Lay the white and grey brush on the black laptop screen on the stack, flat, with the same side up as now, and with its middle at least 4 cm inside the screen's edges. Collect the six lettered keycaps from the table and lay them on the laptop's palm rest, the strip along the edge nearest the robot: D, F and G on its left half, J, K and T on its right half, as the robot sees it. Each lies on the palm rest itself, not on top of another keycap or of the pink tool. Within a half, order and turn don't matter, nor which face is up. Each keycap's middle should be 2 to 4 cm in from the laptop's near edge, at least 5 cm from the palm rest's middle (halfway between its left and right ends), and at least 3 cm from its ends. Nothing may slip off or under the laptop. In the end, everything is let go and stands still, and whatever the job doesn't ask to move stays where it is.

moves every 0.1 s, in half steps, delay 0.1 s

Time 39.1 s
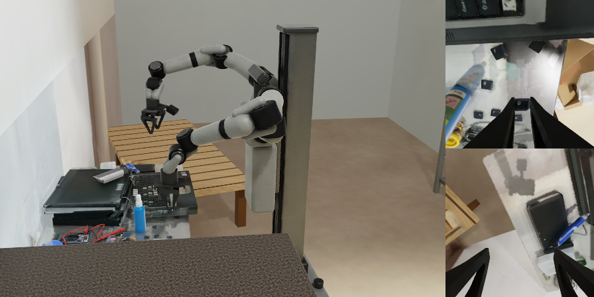C520 R428672777500600500473500404067e502595793 L457698648500600500599500511016e533608623

L516494565
L519496574498498500500
L513496550
L511498550
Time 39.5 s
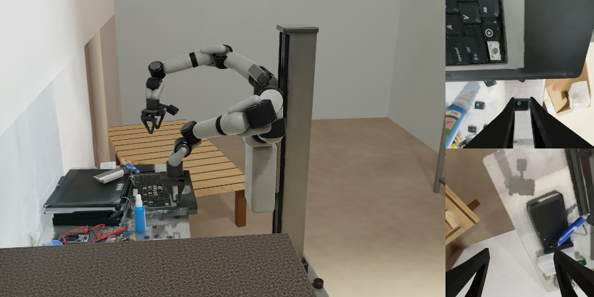C520 R428672777500600500473500404067e502595793 L460697661501600500599499513016e529608624

L512498556500498502500
L517498577500498502500
L508498552
L513504550
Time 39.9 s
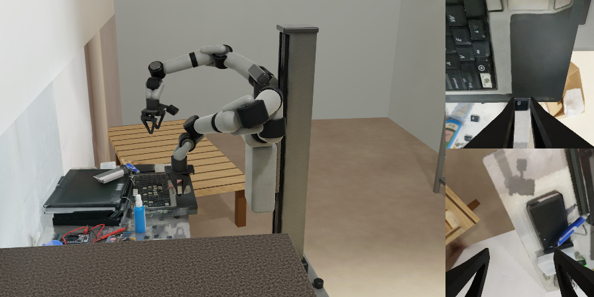C520 R428672777500600500473500404067e502595793 L463697672500600500599500515016e523609626

L514506555
L518506569500500500500
L514506551e459504518
L508510538e467500519
